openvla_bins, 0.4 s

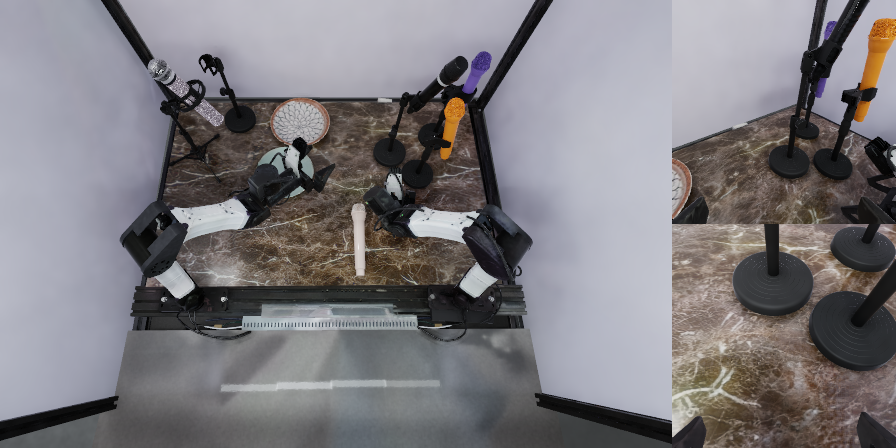R 176 -102 1069, 13 -53 84, 99 10 -9, 93. L -43 -183 921, 73 -62 30, 68 63 -37, 92. Camera 1034, 1 -35 -94

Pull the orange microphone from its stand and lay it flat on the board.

166 108 137 171 140 137 255 128 128 133 125 126 128 253
